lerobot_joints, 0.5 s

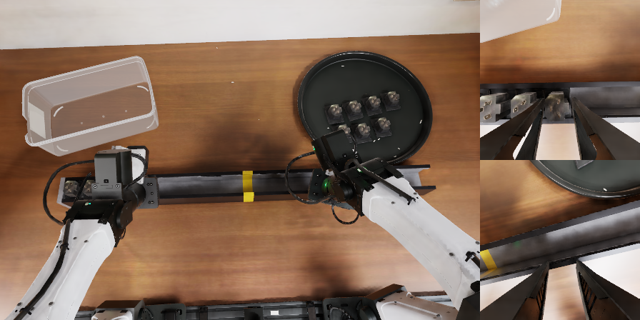R joints 19 83 48 -43 7 35, 264 -177 72, 23 -4 -97, -27 -96 -2, 42. L joints -3 74 36 -24 -1 -1, 293 243 75, 48 0 -88, 0 -100 -1, 39. Camera 66 24 792, 36 -1 -93, -4 -100 -1
{"right_j1.pos": 19.2, "right_j2.pos": 83.4, "right_j3.pos": 48.1, "right_j4.pos": -43.2, "right_j5.pos": 7.0, "right_j6.pos": 34.6, "right_grip.pos": 45, "left_j1.pos": -3.0, "left_j2.pos": 73.5, "left_j3.pos": 35.9, "left_j4.pos": -23.6, "left_j5.pos": -1.3, "left_j6.pos": -0.7, "left_grip.pos": 41}

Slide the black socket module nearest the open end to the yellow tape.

{"right_j1.pos": 19.1, "right_j2.pos": 84.5, "right_j3.pos": 46.0, "right_j4.pos": -43.0, "right_j5.pos": 9.0, "right_j6.pos": 34.2, "right_grip.pos": 46, "left_j1.pos": -2.4, "left_j2.pos": 73.5, "left_j3.pos": 36.2, "left_j4.pos": -23.6, "left_j5.pos": 0.7, "left_j6.pos": -2.4, "left_grip.pos": 28}
